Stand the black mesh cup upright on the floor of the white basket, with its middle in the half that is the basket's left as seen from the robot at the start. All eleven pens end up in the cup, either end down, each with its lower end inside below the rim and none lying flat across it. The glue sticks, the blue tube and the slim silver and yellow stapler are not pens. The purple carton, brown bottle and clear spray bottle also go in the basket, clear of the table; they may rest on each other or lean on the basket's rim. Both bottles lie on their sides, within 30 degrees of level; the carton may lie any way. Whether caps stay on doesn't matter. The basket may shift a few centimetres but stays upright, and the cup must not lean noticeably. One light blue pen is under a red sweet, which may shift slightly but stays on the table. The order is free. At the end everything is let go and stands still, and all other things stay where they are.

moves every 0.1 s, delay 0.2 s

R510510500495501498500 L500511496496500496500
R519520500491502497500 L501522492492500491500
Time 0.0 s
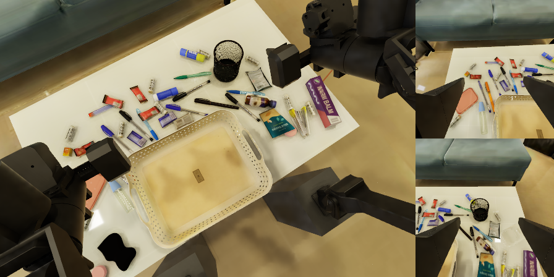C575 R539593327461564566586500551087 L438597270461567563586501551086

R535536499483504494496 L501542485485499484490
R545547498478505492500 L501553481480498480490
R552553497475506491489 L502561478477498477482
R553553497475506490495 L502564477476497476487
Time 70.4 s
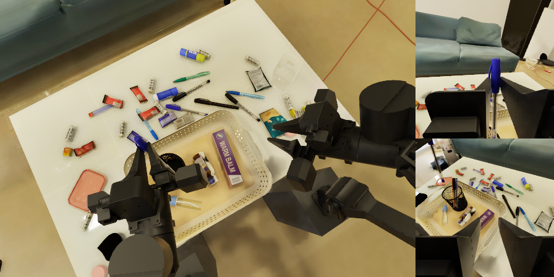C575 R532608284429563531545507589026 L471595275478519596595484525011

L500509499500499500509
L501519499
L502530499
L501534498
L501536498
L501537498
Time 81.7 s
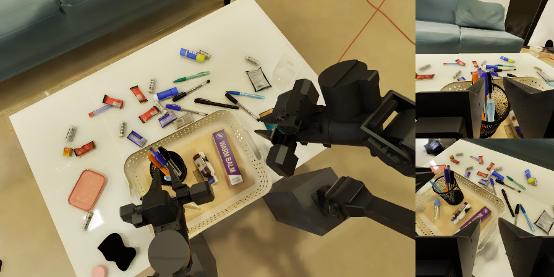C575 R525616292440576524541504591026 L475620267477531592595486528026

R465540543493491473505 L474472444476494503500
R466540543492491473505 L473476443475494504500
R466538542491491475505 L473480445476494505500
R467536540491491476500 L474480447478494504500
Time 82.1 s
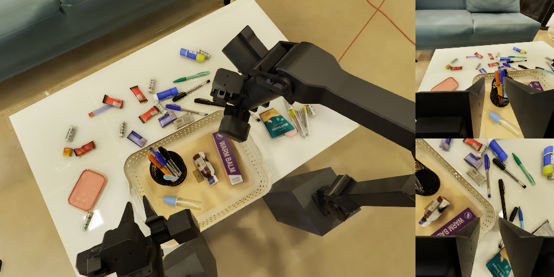C575 R511633309471595511530498595029 L465605248469553579593498537026

R476526531493493483500 L481487461484496502500
R484518521495495488500 L488492473489498502500
R492508511498498495500 L494498488495499501500
R498503502 L498499496
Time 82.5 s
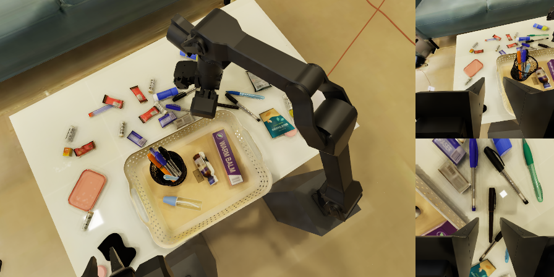C575 R499646323499600498519502598031 L457598229462569561590513542026

R499500500
hold
hold
hold
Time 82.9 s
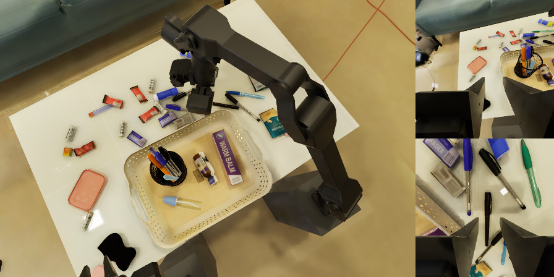C575 R498648325502600497519503598031 L455597227461571559589514543026

hold
R497509500501500498500
R495518500504500496500
R495522499503499495500
R496521500502499496500
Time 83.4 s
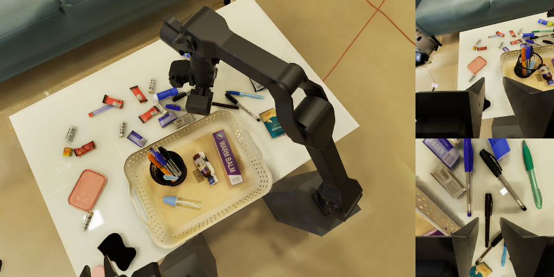C575 R497650325503600498518502598031 L456597227461571559589514542026

R498518501500500497500
R500515500
R500513500499500498500
R501513500498500498500
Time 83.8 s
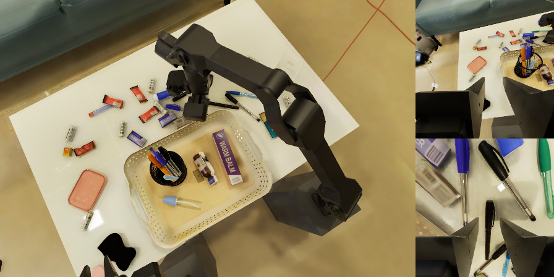C575 R496658324509600500517499598031 L456597227461571559589514542026

R500508499499500498469
R500503500500500499469
R501501500500500500483
R500501501500500500490
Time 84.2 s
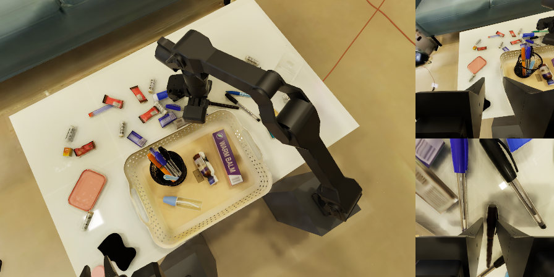C575 R496662324511599498517500599014 L456597227461571559589514542026

R500501500500500500490
R500501500500500500490
hold
hold
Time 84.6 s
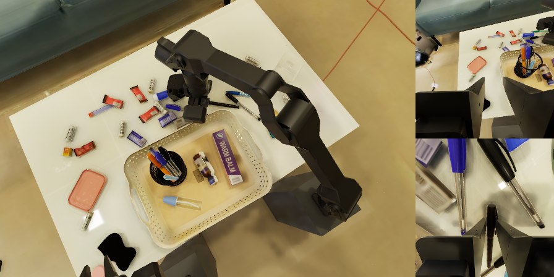C575 R496662324511599499517499598011 L456597227461571559589514542026

hold
R497487501502500503490
R494474501505500506490
R488452500508500511490
R484437499510500515490
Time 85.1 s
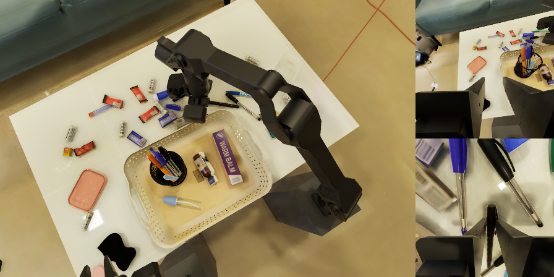C575 R496659324509600500517498598011 L456597227461571559589514542026

R483431488509502518490
R485433477506503519490
R485435469504503521490
R485436467502503522490
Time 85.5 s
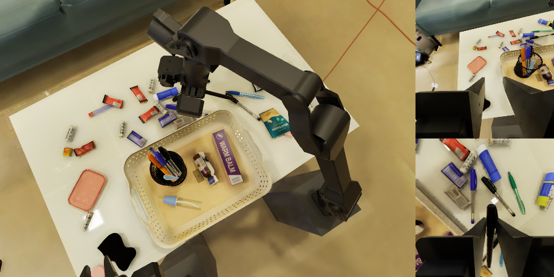C575 R489632320485598513521490597011 L456597227461571559589514542026

R483439463502504525490
R482442459502504527490
R478450451502504532490
R476456446502504535490
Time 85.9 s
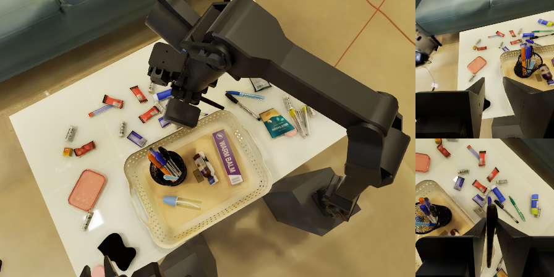C575 R484610308459589517528494596011 L456597227461571559589514542026

R475470441501504538490
R475481440500503540490
R481492454500502531490
R487496468500501522490
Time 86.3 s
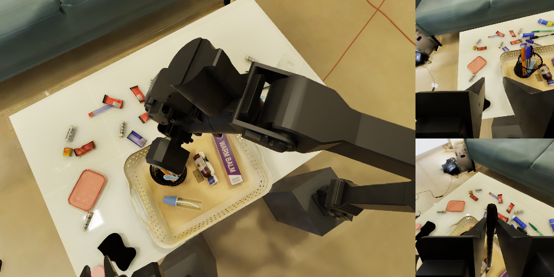C575 R474595285422559522533508594011 L456597227461571559589514542026

R494497486501501511490
R498499496500501504490
R500497501
R501498500
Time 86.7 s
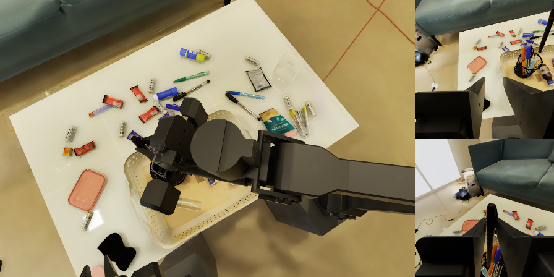C575 R469594274410537523531516594011 L456597227461571559589514542026

hold
R501508499500500500509
R502518499
R502530497
R502533496
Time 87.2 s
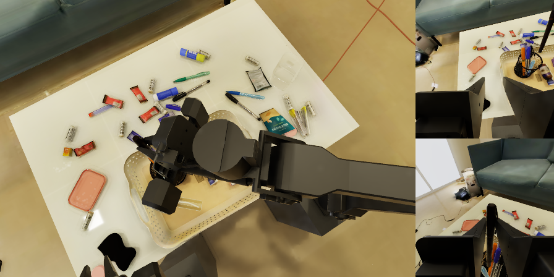C575 R470596274410537524531516593011 L456597227461571559589514542026

R502537497500500500509
R502536497
R502536497
R502535497
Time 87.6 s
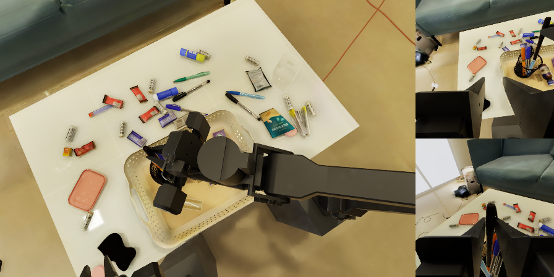C575 R470610273410537523531516594012 L456597227461571559589514542026

R502530497
R502524498
R501512499500500500514
R501503500500500500514
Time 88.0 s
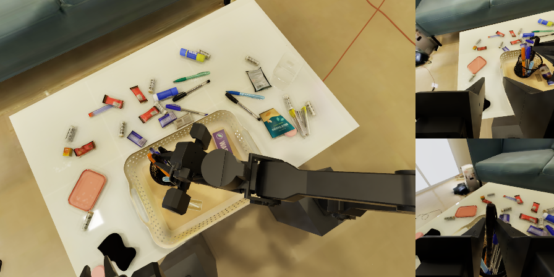C575 R471623272410537524531516594013 L456597227461571559589514542026

R500499501500500500508
hold
hold
hold
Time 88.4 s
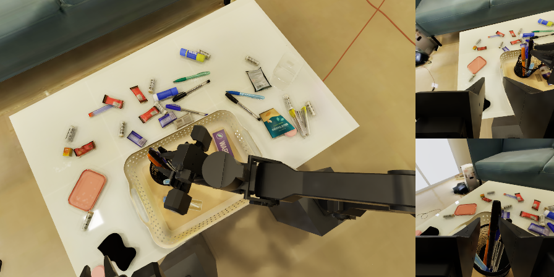C575 R471625272410537524531516594026 L456597227461571559589514542026

hold
R504489500
R508479499500500498500
R519469509500499488500
R529466520500497477500
R537478533498495467500
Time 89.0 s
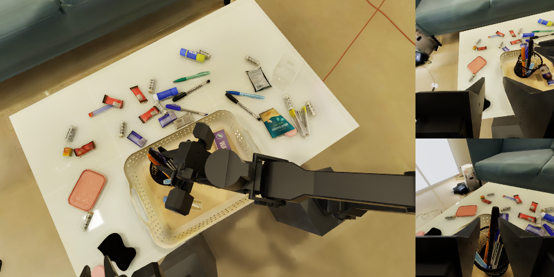C575 R474618272411540524532516593026 L456597227461571559589514542026

R539492540498494463500
R541505546497493463500
R543512548496492465500
R542521548495493471500
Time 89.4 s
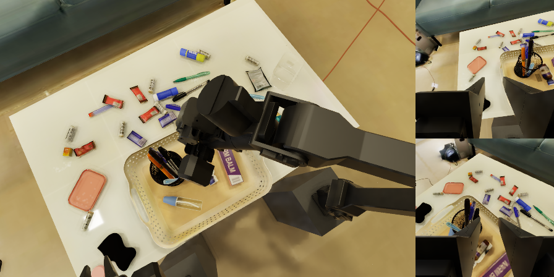C575 R488611287436575518530503595026 L456597227461571559589514542026

R540526546496494476500
R537533544497496483500
R536536543497497487500
R533542541497498491500
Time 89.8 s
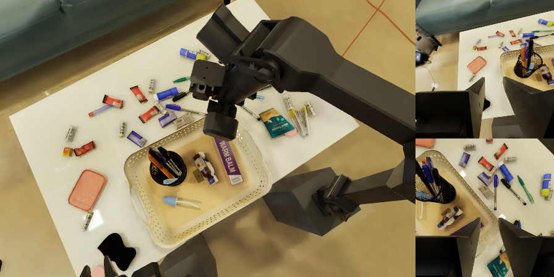C575 R504620306467594509522499598026 L456597227461571559589514542026

R531543539498498494500
R529543536499499496500
R528541534
R520531526499500498500
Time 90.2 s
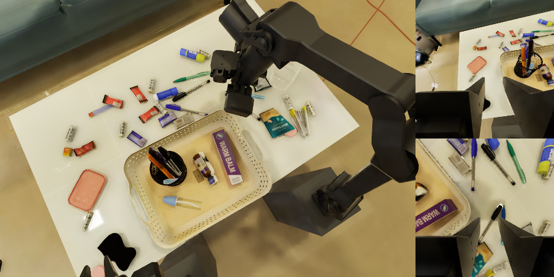C575 R517636322478598505519499598026 L456597227461571559589514542026

R514522517
R505509508
R502503502
hold
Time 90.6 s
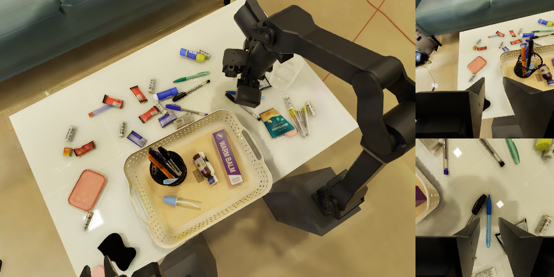C575 R525648332481598504519500598026 L456597227461571559589514542026

hold
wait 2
R503509499
R506518498
R506522498
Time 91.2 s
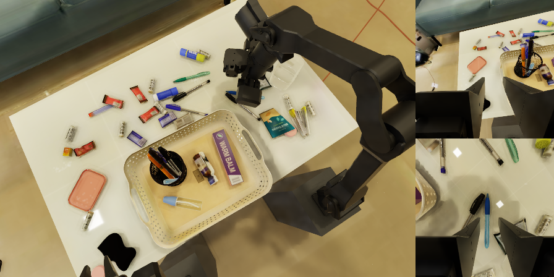C575 R525648332481598504519500598026 L456597227461571559589514542026

R503521498
R501517500
R499516500
R498514500
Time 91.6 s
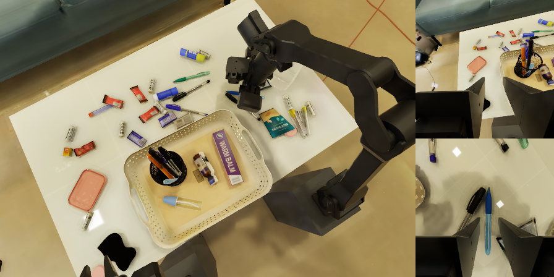C575 R527656331481598504519500598026 L456597227461571559589514542026

R499513500
R499508500500500500473
R500504500500500500473
R502502501500500499487
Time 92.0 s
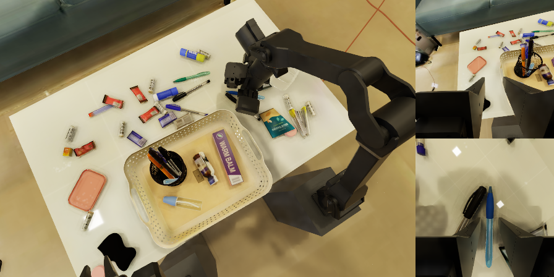C575 R526661331480598504518500598020 L456597227461571559589514542026

R501501500500500499493
R501501500500500500493
R501501500500500500493
hold
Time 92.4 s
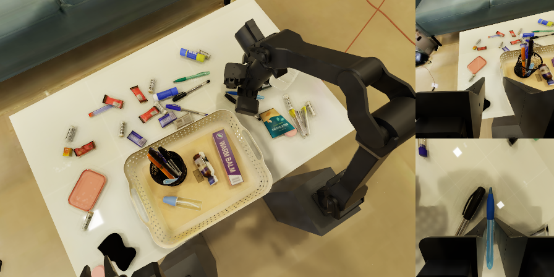C575 R526661331480598504518500598008 L456597227461571559589514542026

hold
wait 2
R496489500
R493478501
R482459496501501504493
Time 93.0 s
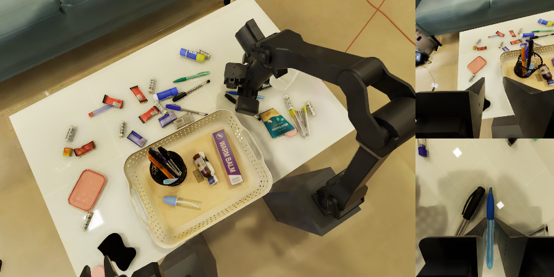C575 R526661331480598504518500598007 L456597227461571559589514542026

R475447489502502508493
R469445476504504516493
R467450466505505521493
R466454461505505524493
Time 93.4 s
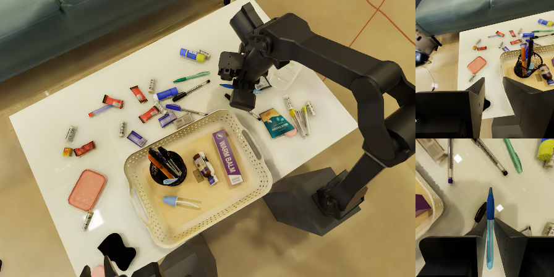C575 R519645328473596507520499598007 L456597227461571559589514542026

R465452461506505525493
R465453459505505525493
R465453459505504526493
R464456457504504527493
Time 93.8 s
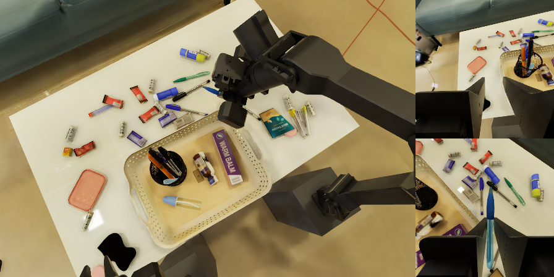C575 R504623311442579518529500596007 L456597227461571559589514542026

R463458456504504528493
R461465453504504530493
R461470451504504531493
R461479451503503531493
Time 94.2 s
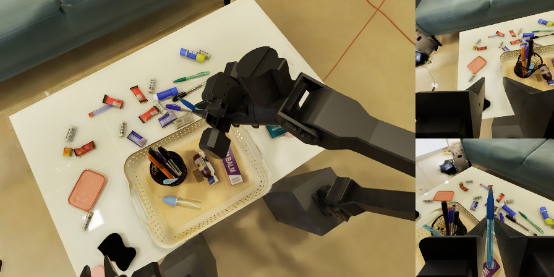C575 R490609295420555524532505595007 L456597227461571559589514542026

R462486453503503531493
R472496465502502523493
R481500475501501516493
R491498489501500508493
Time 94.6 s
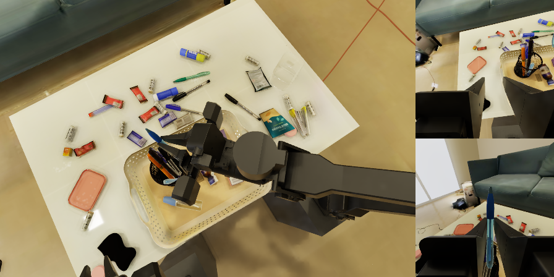C575 R475602276406517530532514594007 L456597227461571559589514542026

R497499496500500503493
hold
hold
hold
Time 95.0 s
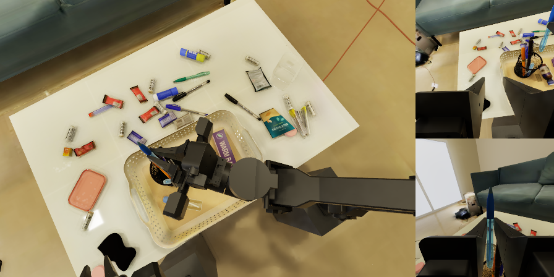C575 R472602272405508531532516594007 L456597227461571559589514542026

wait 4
R502511498500500500509
R503524497
R504536497
R503540498
R504542497
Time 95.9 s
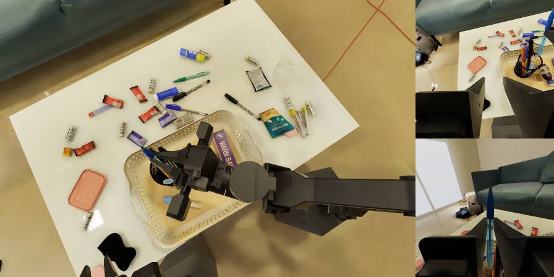C575 R472608271405507530531516594008 L456597227461571559589514542026

R504541496
R504536497
R504530498
R502516499500500500519
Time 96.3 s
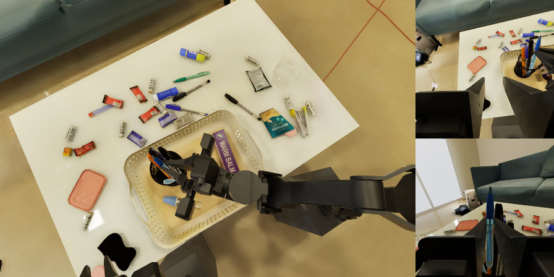C575 R474624269405508530531516594008 L456597227461571559589514542026

R501505500500500500519
R500499501500500500509
hold
hold
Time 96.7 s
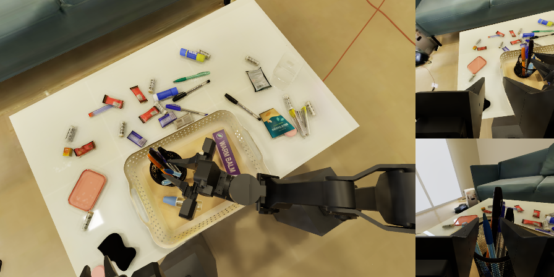C575 R474630269405507530531516594028 L456597227461571559589514542026

hold
hold
R502489499
R505478498
R511462502498500495500
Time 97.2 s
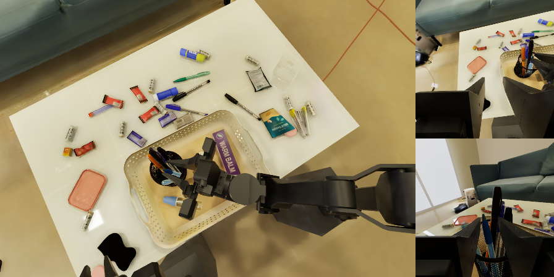C575 R475629269405507530531516594026 L456597227461571559589514542026

R516450506495500489500
R520462518489501477500
R522478526484501469500
R524491531482502466500
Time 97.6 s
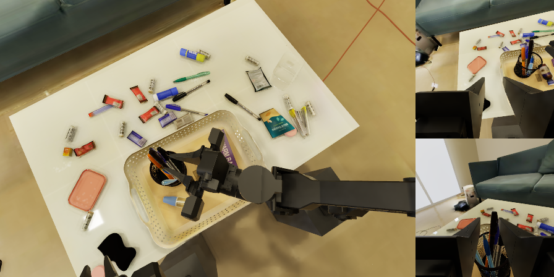C575 R479614271407520530533517593026 L456597227461571559589514542026

R525499531482502465500
R527506534482503464505
R529510537483504464505
R532519541484504464505
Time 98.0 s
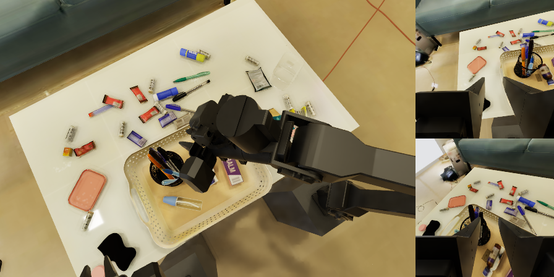C575 R489610284428566522546521586027 L456597227461571559589514542026

R534525544485504465500
R533532545487503470500
R532537544489503474500
R529543542492503479500
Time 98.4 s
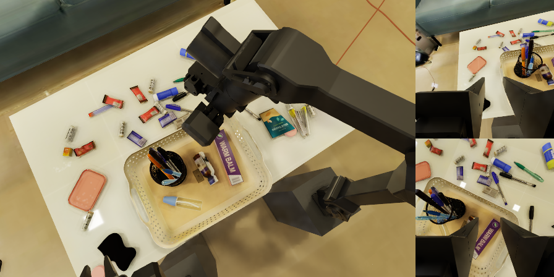C575 R503620303474596505560512579031 L456597227461571559589514542026

R528545540494502482500
R525545537495502486500
R523543535496501488500
R517532526497501492500
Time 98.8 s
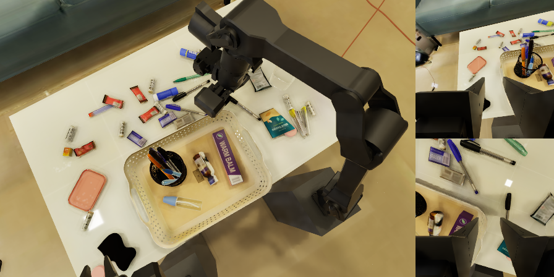C575 R513636318497600497565504576031 L456597227461571559589514542026

R512521518498501494500
R506509508500500497500
R502503503
hold
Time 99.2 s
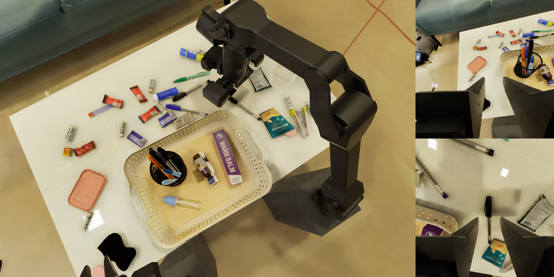C575 R519648327508599493566500575031 L456597227461571559589514542026

hold
hold
R500512500500498500500
R500524499500496500500
R500528499500496500500
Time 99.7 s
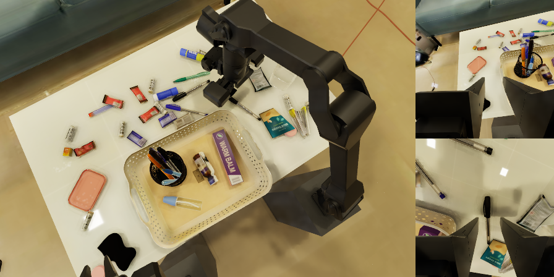C575 R519649327508599493566500575031 L456597227461571559589514542026

R500526499499497499500
R500520500
R500517500
R499509500500499501468
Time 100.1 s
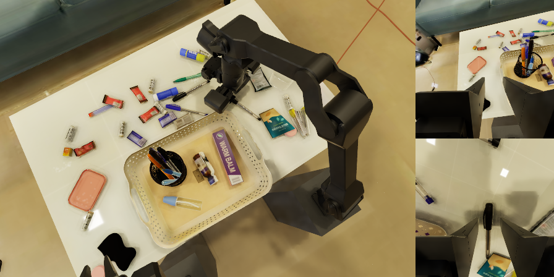C575 R519659327509599493562500578031 L456597227461571559589514542026

R500504499500499500468
R500501499500500500482
R500501500500500500490
R501501499500500500490
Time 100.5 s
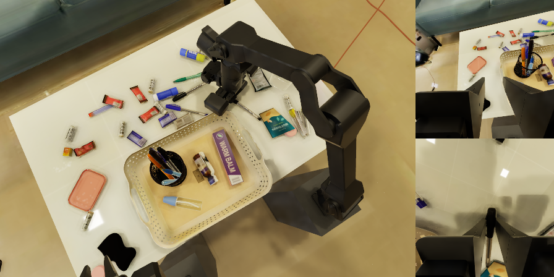C575 R519662327509599493561500579011 L456597227461571559589514542026

R500500500500500500490
R500502499
hold
hold
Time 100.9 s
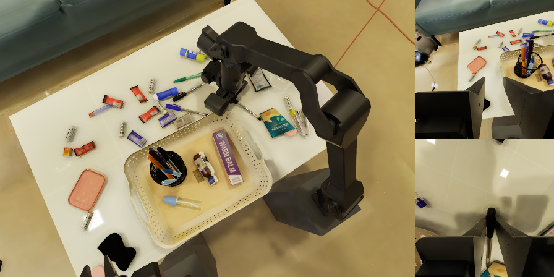C575 R519662327508599494561500579011 L456597227461571559589514542026

hold
hold
R501488500
R501475500
R494455494502499504490
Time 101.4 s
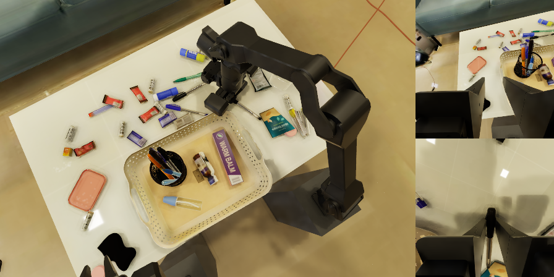C575 R519661327508599494561500579011 L456597227461571559589514542026

R488443488503499509490
R478441478505498516490
R472444470506497520490
R468446467507496522490
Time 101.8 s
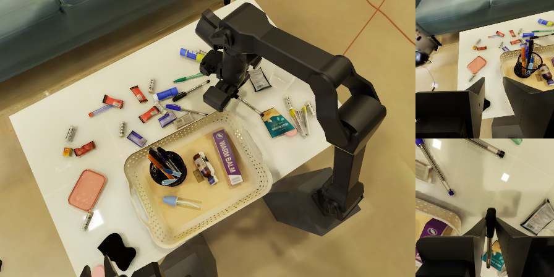C575 R516644323501600496560503580010 L456597227461571559589514542026

R468446467508496523490
R468446467508496523490
R468446466508496523490
R467448464509497524490
